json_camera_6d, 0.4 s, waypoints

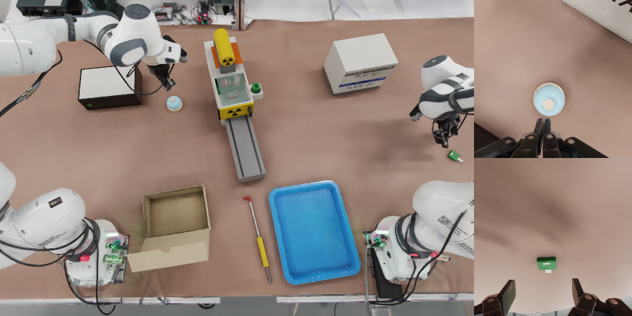R 813 -69 1066, 54 69 49, 66 -70 25, 66. L -272 -275 1096, 1 36 93, 68 68 -27, 0. Camera 1053, -1 -35 -94
{"right": {"position": [0.813, -0.069, 1.066], "rotation": [-0.519, -0.188, 0.834, 0.664, -0.703, 0.255], "gripper": 0.066}, "left": {"position": [-0.272, -0.275, 1.096], "rotation": [0.731, -0.639, 0.239, 0.682, 0.678, -0.273], "gripper": 0.000}}

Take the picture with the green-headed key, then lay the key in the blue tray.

{"right": {"position": [0.842, -0.030, 1.089], "rotation": [-0.522, -0.191, 0.831, 0.664, -0.703, 0.255], "gripper": 0.054}, "left": {"position": [-0.270, -0.275, 1.095], "rotation": [0.733, -0.637, 0.237, 0.680, 0.681, -0.273], "gripper": 0.000}}
